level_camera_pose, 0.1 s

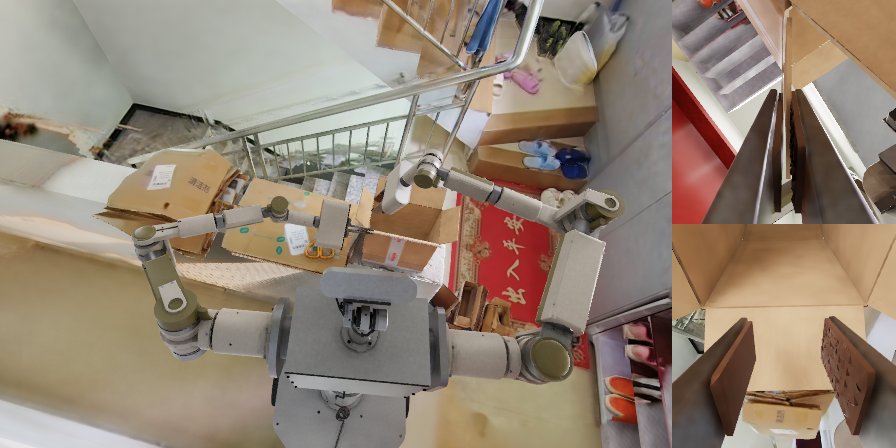R 160 1046 644, -38 92 8, -23 -1 -97, 37. L 131 1067 556, 98 20 -8, 18 -55 81, 3. Camera 1360, 2 88 48, 100 -2 0
R540761411462592508477499403037 L533767389598520492518445581003

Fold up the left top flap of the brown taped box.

R549754409471596507477500403037 L533767389598520492518445581000
